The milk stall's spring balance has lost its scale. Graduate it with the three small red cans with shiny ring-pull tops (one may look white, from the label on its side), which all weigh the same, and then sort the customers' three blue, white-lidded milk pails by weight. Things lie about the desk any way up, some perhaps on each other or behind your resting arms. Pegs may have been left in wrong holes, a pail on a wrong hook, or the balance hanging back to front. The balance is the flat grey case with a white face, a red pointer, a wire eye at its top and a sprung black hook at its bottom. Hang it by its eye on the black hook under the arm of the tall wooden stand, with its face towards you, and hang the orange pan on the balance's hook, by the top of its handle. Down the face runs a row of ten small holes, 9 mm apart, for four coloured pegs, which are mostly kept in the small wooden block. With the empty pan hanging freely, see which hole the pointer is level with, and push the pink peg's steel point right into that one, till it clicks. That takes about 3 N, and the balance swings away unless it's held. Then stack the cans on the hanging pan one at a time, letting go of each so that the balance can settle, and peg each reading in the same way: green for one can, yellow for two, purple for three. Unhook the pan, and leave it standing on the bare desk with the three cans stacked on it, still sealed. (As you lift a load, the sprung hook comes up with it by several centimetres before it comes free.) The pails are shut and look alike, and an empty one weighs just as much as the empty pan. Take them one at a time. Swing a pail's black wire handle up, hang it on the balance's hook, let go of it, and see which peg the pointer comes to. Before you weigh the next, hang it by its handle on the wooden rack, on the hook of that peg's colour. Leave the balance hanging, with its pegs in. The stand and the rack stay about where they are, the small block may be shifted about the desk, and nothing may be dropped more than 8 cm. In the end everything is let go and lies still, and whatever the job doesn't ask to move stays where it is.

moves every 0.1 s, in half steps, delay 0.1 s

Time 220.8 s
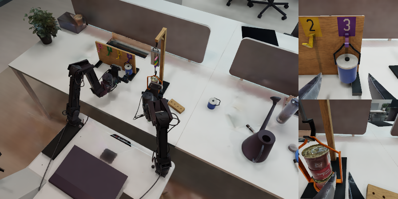C553 R519770475541519589591498459020 L458774520545510589589501455074

hold
hold
hold
hold
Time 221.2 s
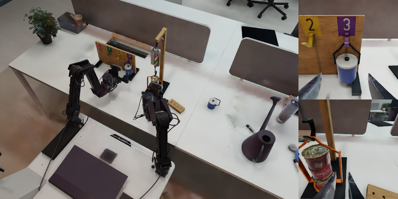C553 R519770475541519589591498459020 L458774520545510589589500455074

hold
R503506522500502502500 L511502521
R504512540500504502500 L520502539
R504512544500506502500 L520508541
R505508524 L511512522
R509506518 L509510516
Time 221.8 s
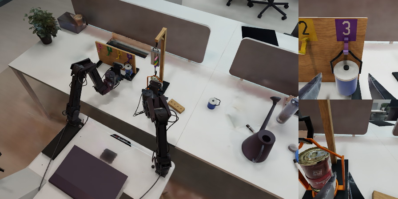C553 R519772482542519589590498457020 L462774526544509589590500455074

R511504521 L511508519
R511504521 L511508521
R509504516 L509508516
R505504514 L507508512
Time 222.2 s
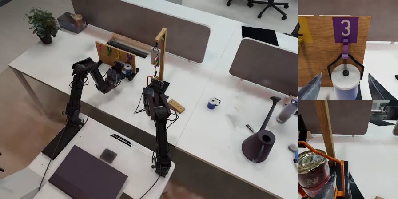C553 R522773486543519588590499456020 L464775530545509589589500455074

R503504514 L507508512
R505502514 L507508512
R505502514 L507506514
R504502510 L506506508
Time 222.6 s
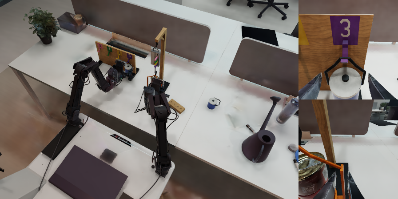C553 R522773488543519588590499456020 L465775533545509589589499455074

R502502506 L502506502
L500506500
L500506500
L500506500
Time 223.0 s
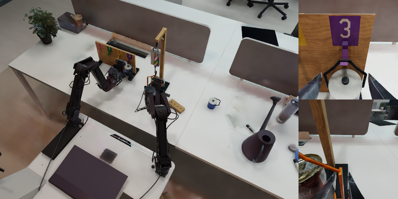C553 R523774489543519588590499456020 L465775533545509589589500455074

L502504500
hold
hold
hold
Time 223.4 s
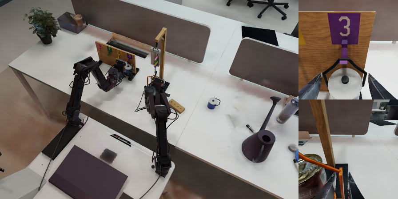C553 R523774489543520588590499456020 L466776533545510589589500455074

R498500500500500500480 L500500500500500502460
R498500500500500500480 L500500500500500502460
R500500500500500500493 L500500500500500500460
L498500500500500500460
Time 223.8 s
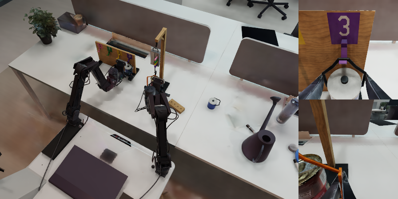C553 R523774489543520588590499456004 L466776533545511589589500455065

L498500500500500500460
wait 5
R500480498 L498488498
R500460498 L496474496
R498442498 L498466494
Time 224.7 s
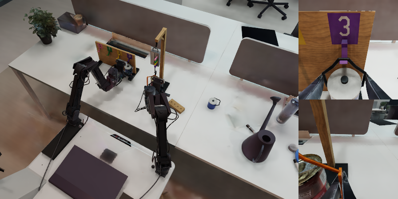C553 R523773489543521588590498456004 L465776533545512588589500454065

R498428500 L500458496
R498426500 L500470498
R500424500 L500484498
R500424500506500502497 L493492482
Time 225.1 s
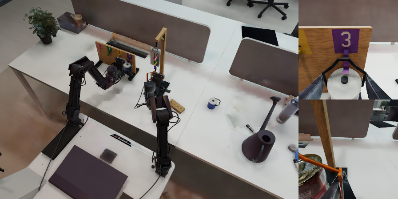C553 R523764488543523587590496457004 L465771532545512588589500454065

R500422500508502502497 L483488465
R498440502510502502497 L478478449
R500456502512502503497 L473472441506500494490
R502466502512502503497 L480474455506500494490
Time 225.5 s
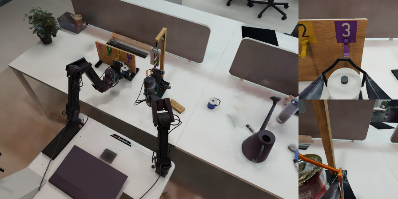C553 R522757488543525587590495457004 L460772524545514588589501454065

R502462502514502503497 L485452467506498494490
R502462502514502503497 L487430469506496494490
R502462502514502503497 L487426467504496496490
R502466504512502503497 L487434469
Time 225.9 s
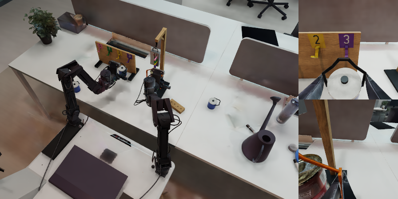C553 R522757488543524587590495457004 L457762517545511589589500455065

R502474502510502502497 L487436471500496500490
R502484502506502502497 L487434473
R500492502 L489432476
L491434478500496498490
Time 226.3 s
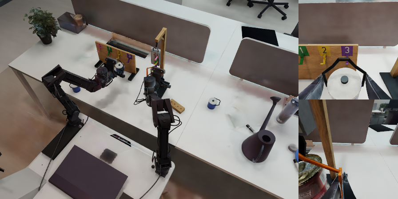C553 R523753489543521588590497456004 L454750511544511589590501456065

L493444480
L493456484
L496470492
L498472494502498498490
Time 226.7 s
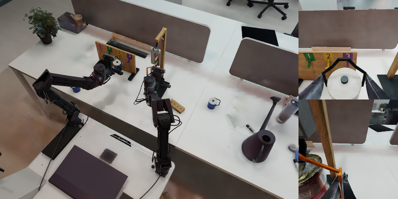C553 R523753489543520588590498456004 L452741507542511590590501457065

L500470492
L498466492
L498470494
L500474496
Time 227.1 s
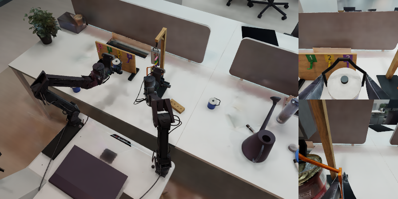C553 R523753489543520588590498456004 L452738506542511590591502458065

L500474496502498496490
L500472494
L500472494
L500478498
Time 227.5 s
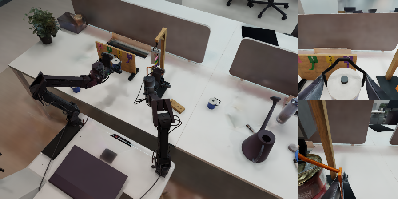C553 R523753489543520588590498456004 L452736505541511590591502458065

L500484500
L502486502
L502486502
L502486500
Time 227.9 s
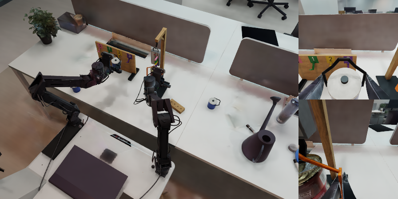C553 R523753489543521588590498456004 L452735504541511590591502458065

L502484500
L502488502
L502492500
L502494500
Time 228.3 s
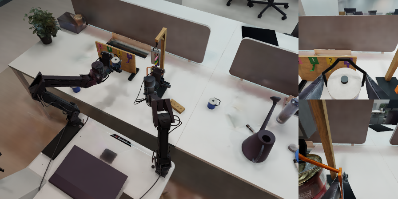C553 R523753489543521588590498456004 L452734505541510591591501459065

hold
hold
hold
hold
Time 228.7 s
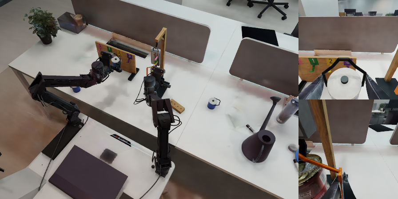C553 R523753489543521588590498456004 L452733505541509591591501459065

R495498486
R489498472
R478500451 L527506487
R473504439 L553512476
R484502457 L539510482
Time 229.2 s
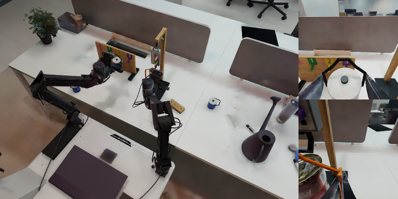C553 R519753482543521588590498456004 L455734503541509591591501458065

R519510471 L537508484
R549518468502506500497 L549508478
R562526463500508500497 L565514469
R535514477 L539508482
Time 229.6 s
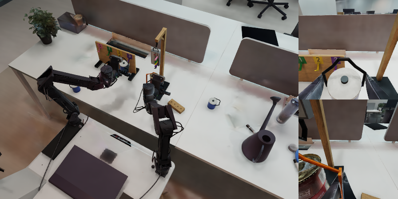C553 R524755475545521587589498454004 L466736498542509590591502458065

R537512488502500500497 L535508483
R552518490502502500497 L549510478
R571526487500506498497 L563516471
R548518490 L541512482
